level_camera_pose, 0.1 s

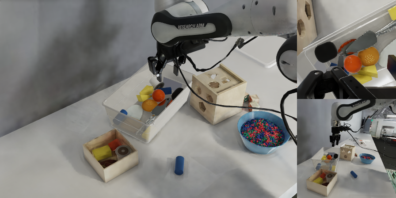R 67 809 1077, 1 100 3, -87 3 -49, 63. Camera 993, 0 65 76, 100 0 0
R517702519501600503413503451063

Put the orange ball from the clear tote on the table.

R511708530500600500408500460063
